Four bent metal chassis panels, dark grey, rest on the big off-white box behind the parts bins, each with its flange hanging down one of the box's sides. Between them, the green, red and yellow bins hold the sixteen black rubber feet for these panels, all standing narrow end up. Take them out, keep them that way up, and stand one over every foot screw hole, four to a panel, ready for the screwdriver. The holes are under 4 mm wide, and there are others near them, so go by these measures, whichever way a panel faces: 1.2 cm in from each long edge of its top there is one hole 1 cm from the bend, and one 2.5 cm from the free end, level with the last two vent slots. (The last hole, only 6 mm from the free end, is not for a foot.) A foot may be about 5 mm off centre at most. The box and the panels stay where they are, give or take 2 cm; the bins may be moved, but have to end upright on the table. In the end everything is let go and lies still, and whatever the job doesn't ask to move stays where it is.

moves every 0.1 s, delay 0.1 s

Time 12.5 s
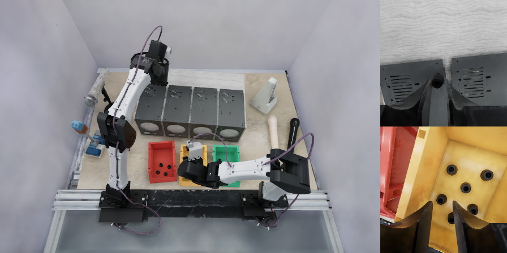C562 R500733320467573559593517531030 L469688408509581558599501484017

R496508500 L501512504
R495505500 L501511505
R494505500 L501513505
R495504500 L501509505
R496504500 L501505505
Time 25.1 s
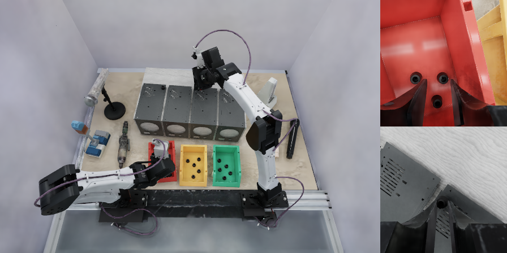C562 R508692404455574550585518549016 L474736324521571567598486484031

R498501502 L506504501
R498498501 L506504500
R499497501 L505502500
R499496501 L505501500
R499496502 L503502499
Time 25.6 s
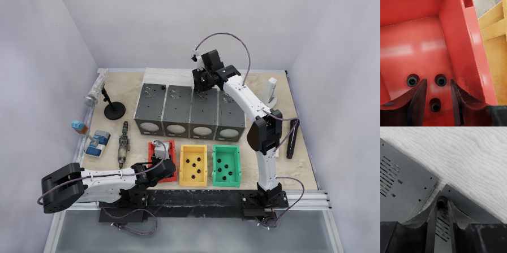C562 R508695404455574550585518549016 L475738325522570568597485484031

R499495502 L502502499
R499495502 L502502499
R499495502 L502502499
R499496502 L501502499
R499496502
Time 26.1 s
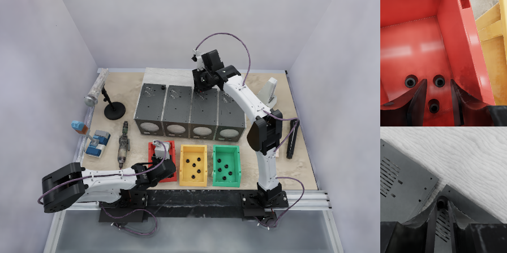C562 R508694404455574551585518549016 L476738325523569568597484484031

R500497501 L500502499
R500497500 L499502498
R500498500 L499502498
L499502498
L499502498
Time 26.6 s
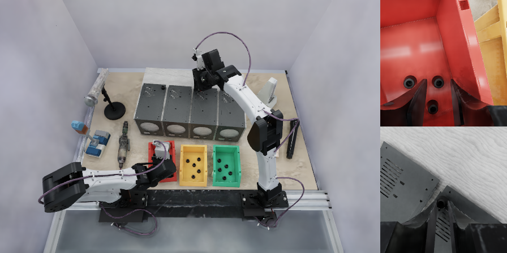C562 R508693405454573552585518550016 L476738325523569569597483484031

L499502498
L499502498
L499502498
L499502498
L499502498
L499501498
L499501498
L499502498
L499501499
L498501499
L498501499
L498501499
R500501500500500499516 L498501499499501501480
R500501500500500499516 L498501499499501501480
R500500500500500499513 L499500499499501501486
L500499500500501500495
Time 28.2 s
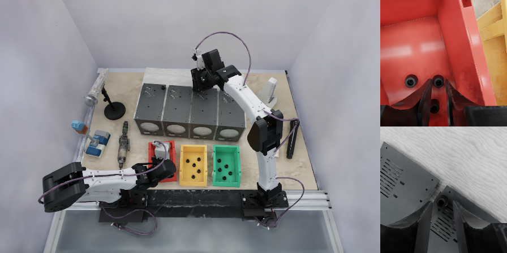C562 R508693405455572552585518550031 L476738325522569568597484484017

R502492498 L499490500500500500495
R503485496 L497482499500500501495
R503477486499502499500 L493468501500498502505
R503472477500503499500 L493455505502496502500
R503475469500504499500 L496442512504495500500
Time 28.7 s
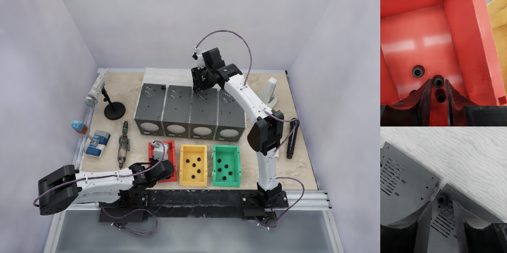C562 R508691404456573552586517549031 L473737322521574564598488483017

R501477464500504500500 L493439515505494500500
R502484464499504500500 L488443516505494502500
R502493467498505499500 L484446521505494503500
R502500470497505499500 L484447525505496502500
R502502470497506499500 L485446529506497501500
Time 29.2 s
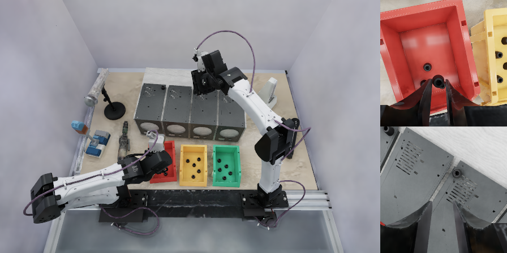C562 R508683392457572554587516547031 L470719324516575565599489488017

R502501479498505500500 L492456524506500500500
R501498478500505500500 L495457527507501500500
R501497477500505500500 L495457531507502499500
R500499473500505500500 L494453537508501498500
R498498470501505501500 L495449543509502497500
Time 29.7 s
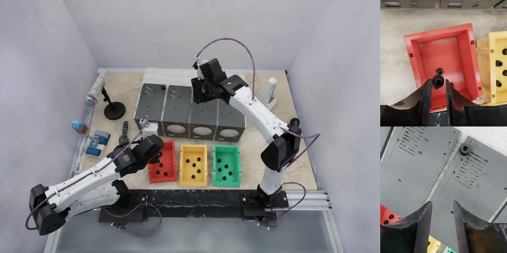C562 R509683382461574554589515543031 L464709331513576564599491491016

R499499468501506501500 L497450544509504498500
R500500475501506501500 L499457538508504498500
R499501473501507501500 L498458540509504498500
R499504470501508501500 L497457542509504498500
R499511464501508500500 L494455549510503498500
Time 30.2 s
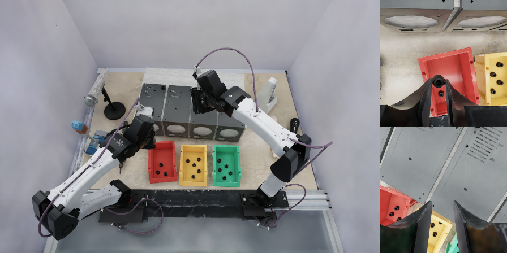C562 R508683369463574556590515540031 L461699342514577563599489491016

R498512461501508500500 L494453553511503498500
R499514465501509501500 L494457554511504498500
R499517468501510501500 L493458555511504498500
R500523471501510501500 L492461557511504498500
R499526472502510501500 L492463558512504498500
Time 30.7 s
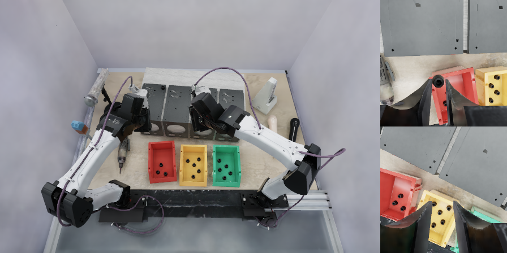C562 R507688352466575557592514537031 L456692357516577562599487491016

R499530475502510501500 L492466559512504498500
R499530477502510501500 L492467561513504499500
R498532481502509502500 L491467564514503499500
R497534483502509502500 L491468565515503499500
R496536486502508502500 L490469566515503499500
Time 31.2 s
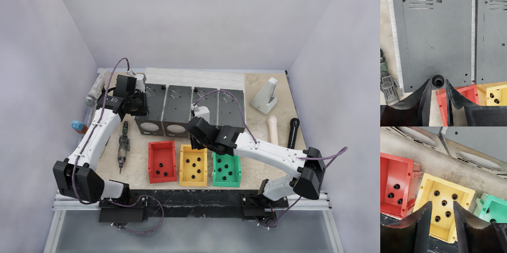C562 R507700339470576558594513532031 L453690372519578559598484489016

R494537488502508503500 L489470567516502499500
R492538492501508503500 L488471568516502499500
R491541494500507503500 L488473568516502499500
R489543498500506502500 L488475566515502500500
R490544499499505500500 L489476562515502500500
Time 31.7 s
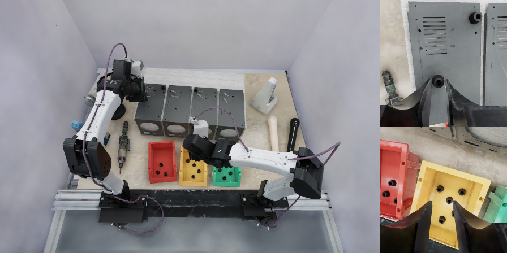C562 R505713333470575559595516527031 L449690389522578559597481488016

R492538500499504500500 L491476553515502501500
R493531502500504500500 L492478546515502501500
R495526502500503500500 L492479541515501501500
R496525501 L492480539515501501500
R498524500 L492480538515500502500
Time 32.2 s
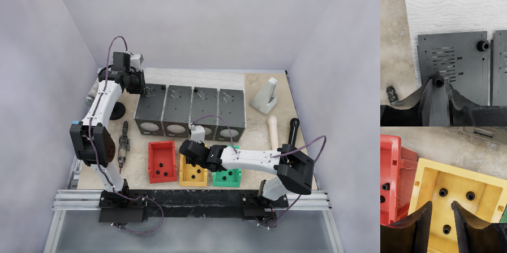C562 R502723332470576558595518525031 L448693400525578558597479486016

R500521500 L493477535515500502500
R501520500499502498500 L494477533516500502500
R502520500499502498500 L494478531516500502500
R503522500499502497500 L494481531515500502500
R503524499499502497500 L494485530514499502500
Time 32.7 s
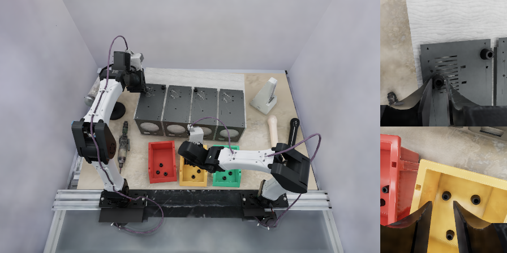C562 R500726333469575559595520524031 L448694403526577559597479485016

R503522499499502496500 L494487528513499502500
R504518499499501497500 L493485526513499502500
R504515499499501497500 L493485525513499502500
R505513499499501497500 L493485523512499502500
R505513498499501496500 L493486522511499502500
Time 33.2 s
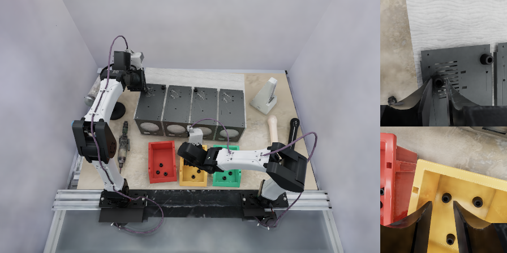C562 R499729333469575559595520524031 L448694405526575560597479485016

R506514498499501496500 L493486521511499502500
R506513498499501496500 L494486520511499502500
R505509499499501497500 L495487517509499502500
R502503500 L496489513507499501500
L497492509505499501500
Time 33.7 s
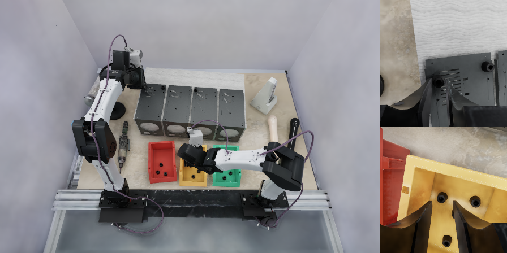C562 R501732332472577558596518523031 L447692408525572565597481483016

L498494506503499501500
L499495503
L500497501
L500497500
L501497500
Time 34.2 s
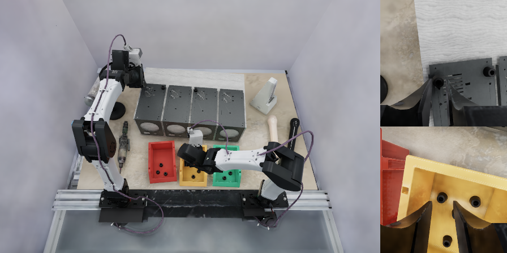C562 R501732332472577558596518523031 L446691410524570568597483483016

L501498500
hold
hold
L501502498
L501502498
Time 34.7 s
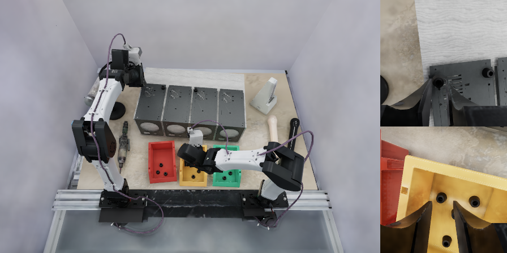C562 R501732332473577558596517523031 L446690411524569568597483483016

L501501498
L501501498
L501501498
R498499500 L501501498
R498499501 L501501498
R498499501 L501501498
R499499501 L501501498
R498498501
R498498501
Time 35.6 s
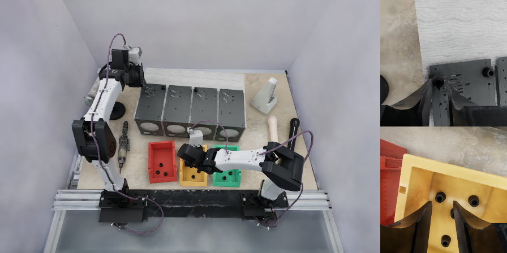C562 R501733332473577558596517523031 L446690410524569568597483483016

R496503501 L499503501
R495507501 L498505502
R495509501 L499506503
R494508501 L499508502
R494506501501500503500 L499508501
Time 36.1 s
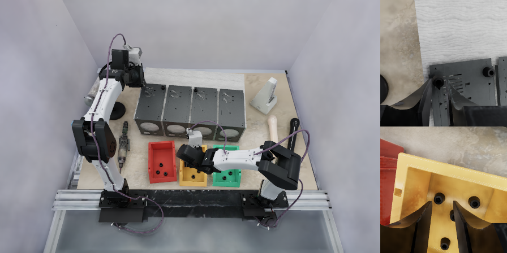C562 R501735332474578557596515523031 L446691410524570568597483484016

R494506501501500503500 L500509501
R495507501 L499509501
R498508499 L499509501
R500509498 L499507501
R501507498 L500505502
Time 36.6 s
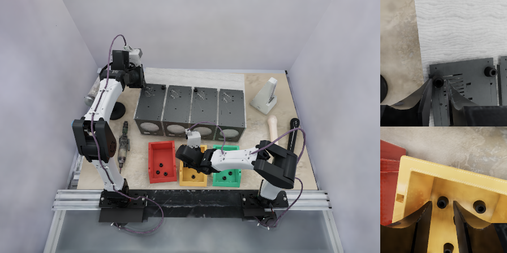C562 R499737333473577557596516523031 L446692410524570567597483484016

R503507498 L500505502
R504508498 L499505502
R505508498 L499504501
R505508497
R506508497 L499498501
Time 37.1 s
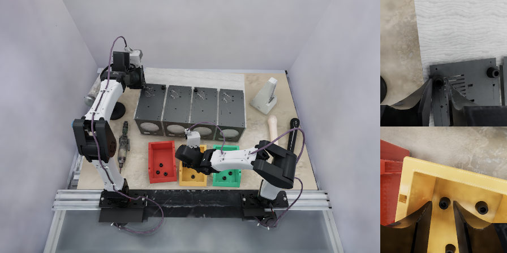C562 R498737333472577558596517523031 L446694410524570567597483484016

R505507497 L499497501
R503504498
hold
hold
hold
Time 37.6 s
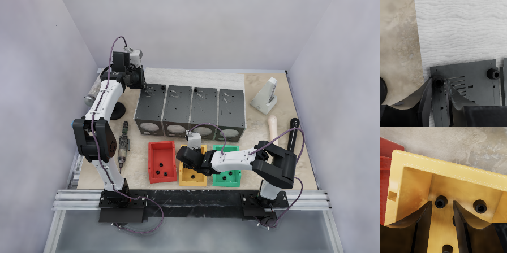C562 R499738332472577558596518523031 L446694411524570568597483484016

hold
hold
hold
R501500500500500500480 L501499499500500500517
R501500500500500500480 L501499499500500500517
R501500500500500500485 L501499499500500500514
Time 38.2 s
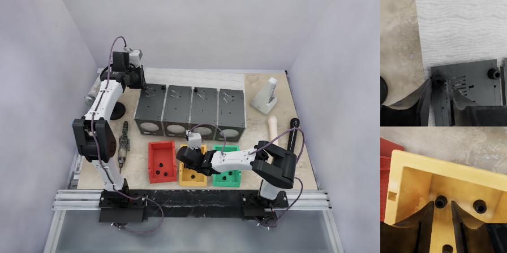C562 R499739332472577558596517523021 L446694411524570568597483484025

R500499500500500500495 L501498499
R501491500500500500495 L500491495
R502484500501500500495 L500484492499499500500
R504472499501501499505 L502478480498499501500
R505460499 L504471469497498502500
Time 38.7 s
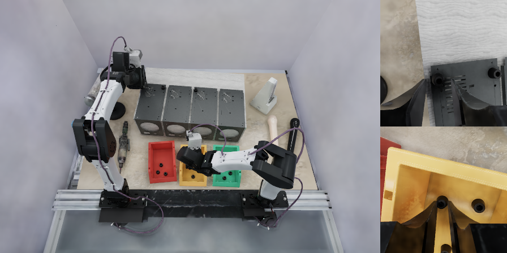C562 R501739332474577558596516523016 L445694410524571567597483484033

R505446501503501501500 L506468462497498502500
R504439504504501501500 L506471459497496503500
R505446504503501500500 L507482464496496503500
R509449506 L507495464493496503500
R513451507501500498500 L505505464491495503500
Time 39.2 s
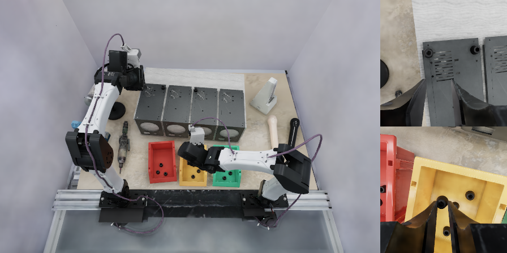C562 R502723332473575560596516522016 L447683399522571567597485484033

R514451509 L504508463490495503500
R515447514 L505505462491494502500
R516447518 L506501462492494502500
R516451518500497499500 L505501463493494502500
R516453519499495499500 L506503462493494503500
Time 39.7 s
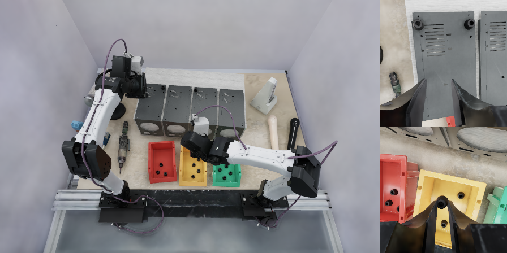C562 R506708337476574562597515520016 L450683387519576562598486487033

R515454519498494500500 L505506461492494503500
R513458517497493500500 L505507464492494503500
R513459519497493501500 L505509460491494503500
R514461520497492501500 L506511457491493503500
R516464524497492502500 L507515451490493504500
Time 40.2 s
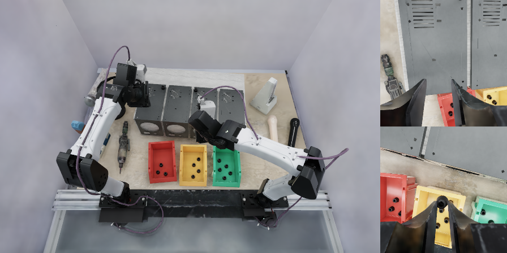C562 R511695347476575562597514520016 L454684375517580558598486489033

R515467525497492502500 L508516450490493504500
R514473525497491501500 L507518452490492504500
R512478525497490501500 L505521454490492504500
R512482527497490500500 L505526456490491504500
R512483528497490501500 L504528457490491504500
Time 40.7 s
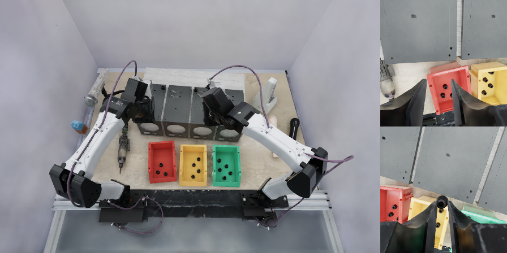C562 R519686360475575561597515520016 L459689357515585551599487492033

R511483529498490501500 L505530458490491504500
R511483530498490502500 L505530460491491504500
R511484530499490502500 L505531462491492504500
R512485530499490503500 L504531463492492504500
R512486530499490503500 L504532465492491504500
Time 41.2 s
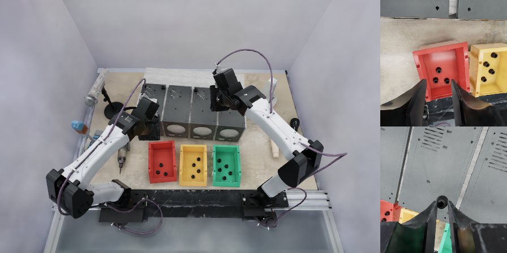C562 R526683374474577559596515523016 L464699342512590541599488496033

R512487531499490503500 L504532466493491504500
R511488532500490503500 L505533469494491503500
R511490531500490503500 L506533471495491503500
R511493531500490503500 L507533474496491502500
R511494531500491503500 L508533476497492502500
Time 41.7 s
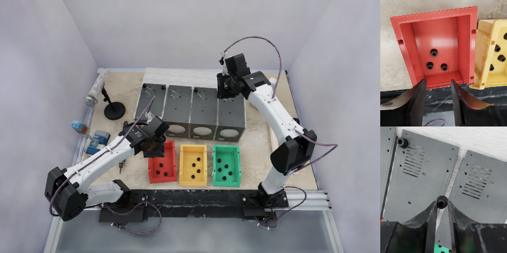C562 R534683388473578557596515525016 L467712327509595531600490500033

R510498530500491503500 L508534480498492502500
R508500525501491503500 L507531484499492502500
R504499519501492504500 L505526490500492501500
R500499513502492504500 L504523495500493502500
R497496512503493505500 L502521497500494503500
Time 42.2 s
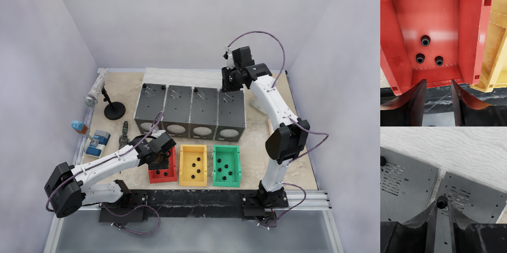C562 R540687398472580554595514528016 L471724318509596526599490504033

R495496511504493505500 L501520497500495503500
R495496511504494505500 L499519497500496504500
R495497510503495504500 L498515499501496504500
R496500508502495504500 L498513500501497504500
R495502506502495504500 L497513500501497504500
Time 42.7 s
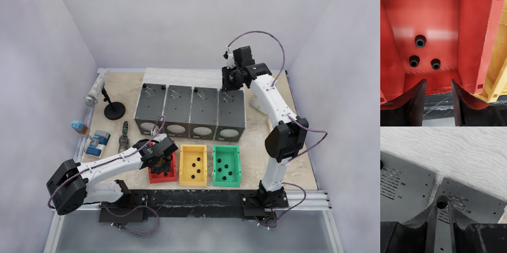C562 R540689401471579554594515530016 L473729316510596525599488506033

R495502506503495504500 L496514499500497505500
R495503505502496504500 L495515499500497505500
R495501504502496504500 L495514499500497505500
R495497504503496505500 L495511499501498505500
R496496504503496505500 L495508499501498505500
